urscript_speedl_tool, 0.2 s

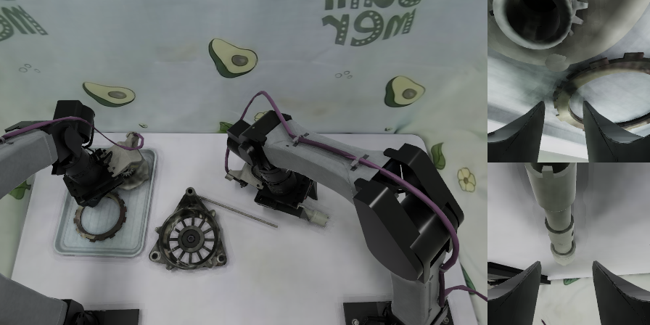R 136 684 182, 32 94 -16, 43 1 90, 48. L -348 711 215, 0 100 -1, 57 -1 -82, 36. Camera 728, 0 92 38, 100 0 0

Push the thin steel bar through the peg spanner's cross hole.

speedl(in_tool([0.052, -0.045, -0.038, -0.02, 0.86, 0.05]), a=5) # right
rq_move(132) # right
speedl(in_tool([0.003, -0.005, -0.009, 0.01, 0.01, 0.00]), a=5) # left
rq_move(149) # left
